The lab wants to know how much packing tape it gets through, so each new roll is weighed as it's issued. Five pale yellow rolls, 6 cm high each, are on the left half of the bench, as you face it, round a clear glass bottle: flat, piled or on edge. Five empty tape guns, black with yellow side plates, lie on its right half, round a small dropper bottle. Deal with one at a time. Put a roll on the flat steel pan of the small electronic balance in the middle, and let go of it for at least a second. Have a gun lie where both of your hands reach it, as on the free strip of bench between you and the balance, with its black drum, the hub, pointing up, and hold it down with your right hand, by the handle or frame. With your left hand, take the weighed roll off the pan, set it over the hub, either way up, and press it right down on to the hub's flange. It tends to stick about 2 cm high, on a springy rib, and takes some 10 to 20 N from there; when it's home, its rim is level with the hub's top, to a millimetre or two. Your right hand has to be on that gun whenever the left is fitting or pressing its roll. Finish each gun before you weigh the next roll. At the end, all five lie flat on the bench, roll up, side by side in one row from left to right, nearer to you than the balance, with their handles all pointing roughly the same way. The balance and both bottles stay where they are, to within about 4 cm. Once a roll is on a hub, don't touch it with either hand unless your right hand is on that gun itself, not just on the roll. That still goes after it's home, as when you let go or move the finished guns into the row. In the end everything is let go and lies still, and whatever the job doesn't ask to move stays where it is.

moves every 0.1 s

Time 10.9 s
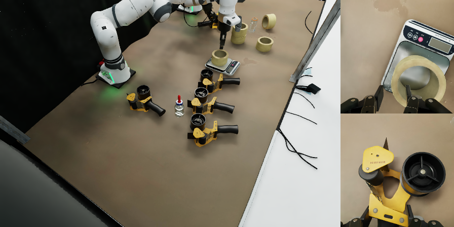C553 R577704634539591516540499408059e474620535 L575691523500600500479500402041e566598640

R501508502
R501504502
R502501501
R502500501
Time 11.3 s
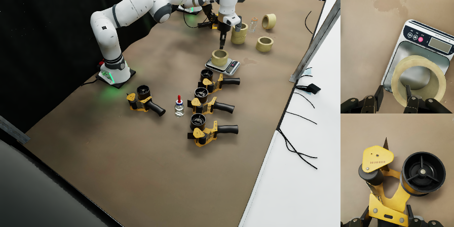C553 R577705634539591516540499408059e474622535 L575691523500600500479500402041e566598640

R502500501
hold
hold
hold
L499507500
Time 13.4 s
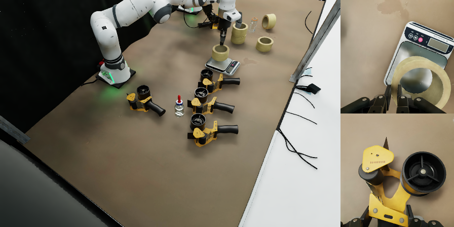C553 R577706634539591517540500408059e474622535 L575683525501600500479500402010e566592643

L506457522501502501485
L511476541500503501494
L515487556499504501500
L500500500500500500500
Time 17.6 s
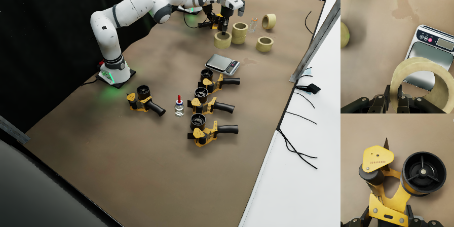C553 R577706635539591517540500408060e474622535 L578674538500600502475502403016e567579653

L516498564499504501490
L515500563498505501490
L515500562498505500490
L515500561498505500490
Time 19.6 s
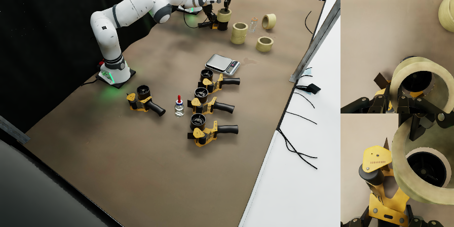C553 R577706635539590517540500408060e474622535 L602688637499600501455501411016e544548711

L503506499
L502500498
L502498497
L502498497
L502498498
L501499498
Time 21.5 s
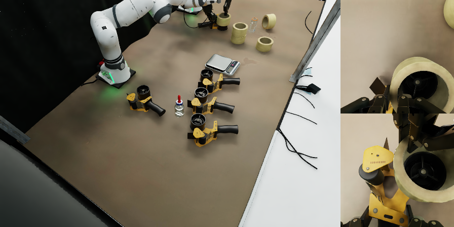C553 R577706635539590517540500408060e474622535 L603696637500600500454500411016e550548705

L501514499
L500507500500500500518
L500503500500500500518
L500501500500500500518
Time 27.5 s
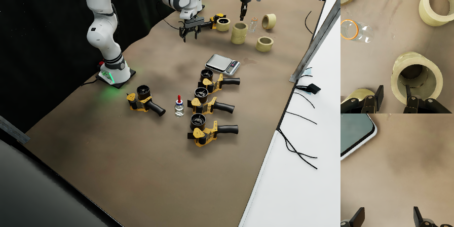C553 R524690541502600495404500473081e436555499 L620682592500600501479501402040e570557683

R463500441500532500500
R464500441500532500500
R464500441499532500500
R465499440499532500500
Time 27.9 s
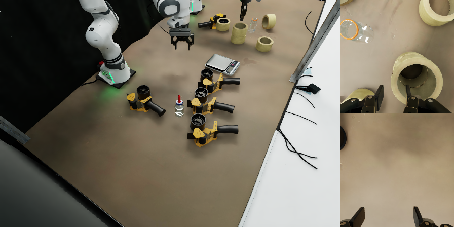C553 R511690519499600495401500515081e421550499 L620682592500600501479501402040e570557683

R465499441499532500500
R464500441499532501500
R464500441498533501500
R464500441498533501500
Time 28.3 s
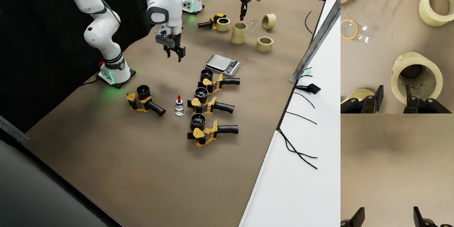C553 R497690494496600495421500561081e407549500 L620682592500600501479501402040e570557683

R464500441499533501500
R464500441500533501500
R465499441500534501500
R465499441499534501500
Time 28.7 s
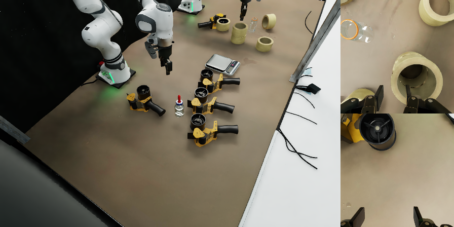C553 R482690466493600498468500595081e400549503 L620682592500600501479501402040e570557683

R464501442499534501500
R464502441500533501500
R465505441500533501500
R466507441500533501500
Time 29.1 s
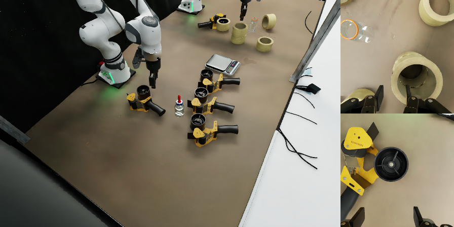C553 R467690441493600502519500598081e402549502 L620682592500600501479501402040e570557683

R472509451500529500500
R476508458500524500500
R484505473499516501500
R489504483499510501500e512500494
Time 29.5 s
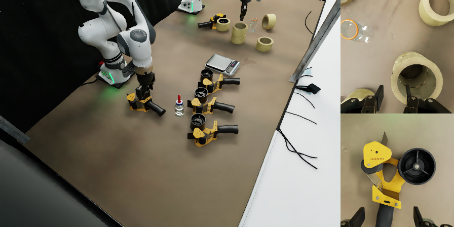C553 R459693425494600503548500588081e408548494 L620682592500600500479501402040e570557683

R495502495500505501500e508500501
R497501500
hold
hold
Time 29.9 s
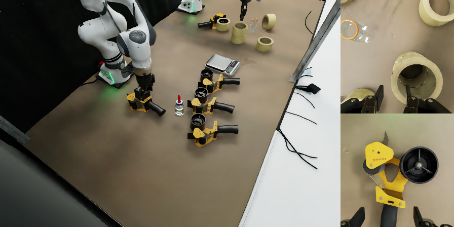C553 R458693424494600503551500586081e410548494 L620682592500600500479501402040e570557683

R499501502
hold
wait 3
R497510501 L501508501
R495519502 L501517502
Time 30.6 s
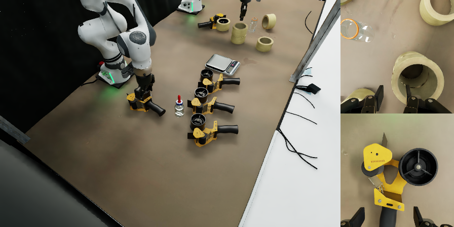C553 R458694425493600504551500586081e410548494 L620682592500600501479501402040e570557683

R495526501499499499500 L501523501
R497525499 L502523500
R499519499 L502517499
R500516498 L502514499
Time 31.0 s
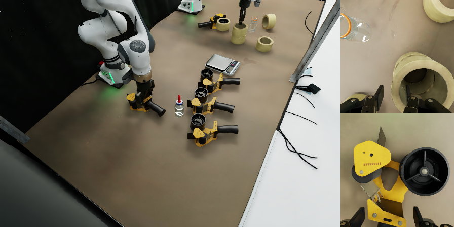C553 R456704426494600504550500587081e415549485 L620691593500600501479500402040e572559680

R500507498500500500460 L501508498499500500460
R500502498500500500460 L501503498499500500460
R500498498500500500460 L501500499500500500461
R500499499500500501460 L500500500500500500471
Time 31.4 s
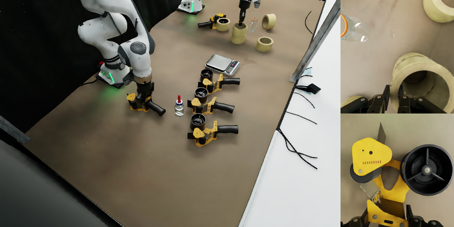C553 R456706425494600504550500586059e416549482 L621693593500600500479500402018e573560680

R499499500500500501460 L500500500500500500481
R500499500500500500460 L500500499500500500484
R499490500500500500460 L500491500500500500484
R500482500 L500481500500500500484
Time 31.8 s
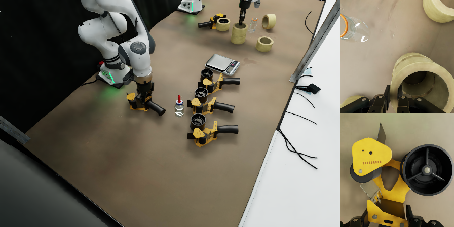C553 R456705425494600504550500586059e415549485 L621691593500600500479500402016e573559680

R500467500e490497544 L500468500
R501460501e490499551 L500463500
R500460500 L500473500
R500463500 L500483500
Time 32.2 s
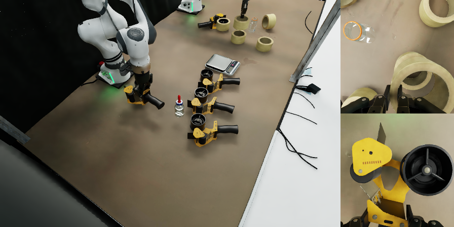C553 R456689425494600503550500586059e410549502 L621679593500600500479500402016e569556685

R500476500 L499495500
R500483500 L499497500
R501493500
R501497500e503501505
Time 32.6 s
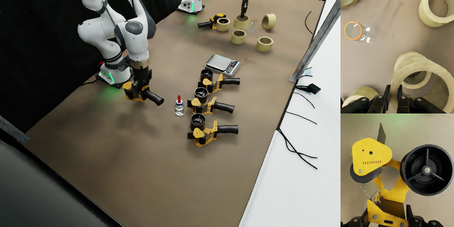C553 R456684425494600504550500586059e408550507 L621678593500600500479500402016e568556685

Re504501504
hold
R501498499
R501498499
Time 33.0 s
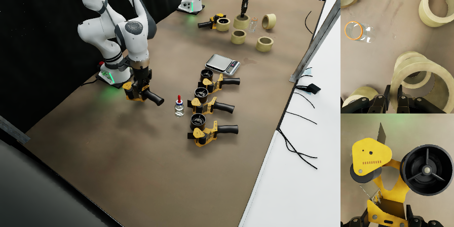C553 R456684425494600504550500586059e409550508 L621678593500600500479500402016e568556685

hold
hold
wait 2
R506496510500492500490 L494500490
R511493519500485500490 L487501481
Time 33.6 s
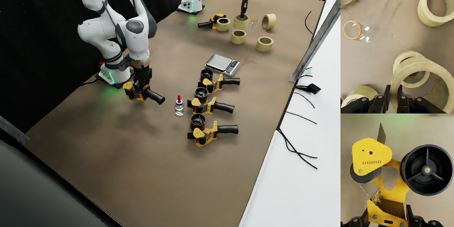C553 R457683426493600504546500589059e409550509 L620678592500600500479500402016e568556685

R521491538499475500490 L475501461
R527492550500466499490 L469502451
R531496558500462499490 L466501443
R531499557500461499490 L466502444
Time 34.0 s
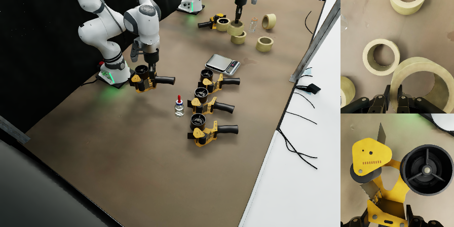C553 R469680448493600499492500600059e397553519 L605678571499600499478499402016e570561674

R531502555500461500490 L467502444
R532501556500461500490 L466503443
R532500555500460500490 L466504443
R533501556501460499490 L466505443
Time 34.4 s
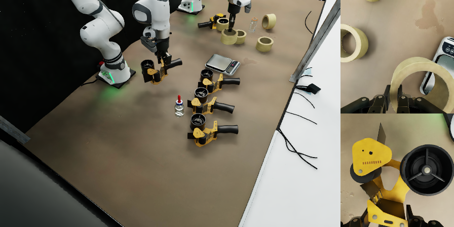C553 R482680472494600494436501577059e390554518 L589679548499600499478499402016e569572660

R533502555501460500490e506495489 L469508446
R534502555501460500490e513494489 L471510449
R534502556501460500490 L479517461
R534502556501460500490 L485522472
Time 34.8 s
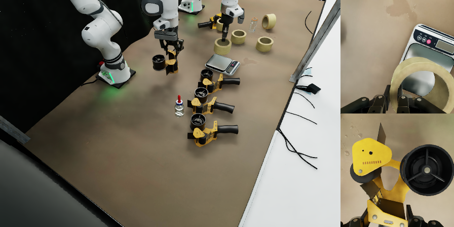C553 R496680496498600493403500526059e395552512 L577685529499600500478500402016e567588646

R533505554500460500490 L493529483
R534505555500460500490 L496531487
R534507556501461500490 L497528491
R534507555501462500490 L498522492
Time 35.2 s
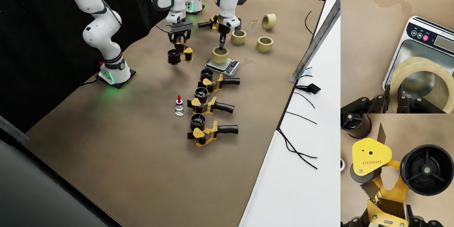C553 R507682517502600493404500473059e406550507 L575695525498600500479500402016e566596641

R534509555500463500490 L500513496
R534510556500463500490 L501510498
R534511557500464500490 L501506499500500499525
R536512556501466500490 L501503499500500498525
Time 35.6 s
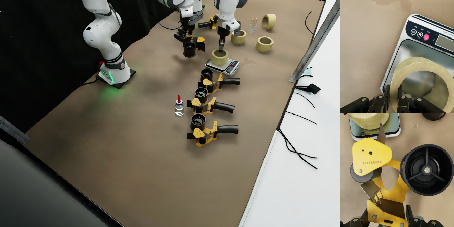C553 R520685540505600495433500425059e428552499 L575699525499600500479500402016e565599639

R535512557501467500490 L501501498500500498524
R534511558501467500490 L501502499500500499523
R534510558500469500490 L501493500500500499514
R534510558500470500490 L501484501500500499505
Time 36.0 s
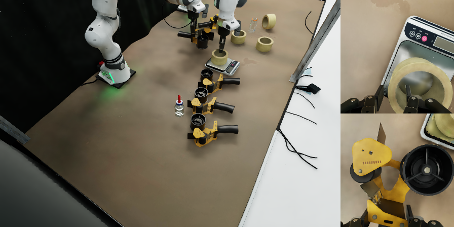C553 R536691567508600499483500402059e455565496 L575697524500600500479500402041e565598640

R534511558500470501490 L500478501
R535511557500471501490 L499481502
R534511556500473500490 L498494501
R532511555500474500490
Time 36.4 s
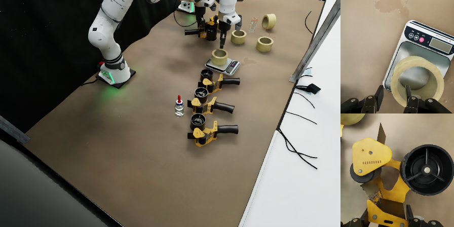C553 R547695587507600501520500402059e470581503 L575690524500600500479500402041e565595641

R523515540500481500490 L499503501
R517520527500489501490 L500502500
R508521511501495500490
R503517505
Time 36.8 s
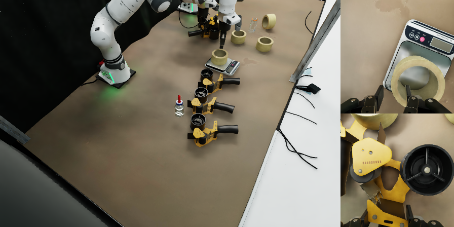C553 R554703599506600502539499408059e476595512 L575691525500600500479500402041e565595641

R500511501
R500508502
R500505503
R500502503
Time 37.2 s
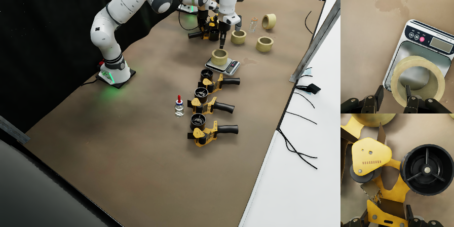C553 R554706599507600502540499408059e477596512 L575691524500600500479500402041e565595641

R501501503
R500501503
R500501503
R500501503
hold
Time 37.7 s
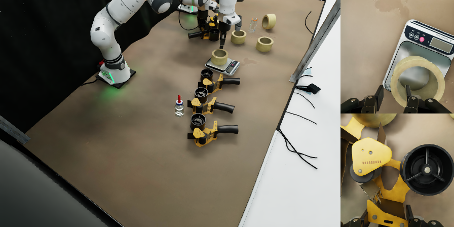C553 R554706599507600502539499408059e477596512 L575691524500600500479500402041e565595641

hold
R500500502502500498490 L499507501
R501500502503500495490 L498514503
R500500499503500493490 L498519502
R500500499503500492490 L500517501
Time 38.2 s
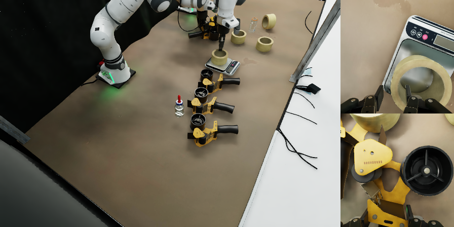C553 R555706600514599506540500408059e476594510 L574696525500600500478500402041e565596640

R500500499503500492490 L501512500
R500500499503500492490 L500510500
R500500499503500493490 L500506500500499500460
R500500499503500493490 L500502500500499500460
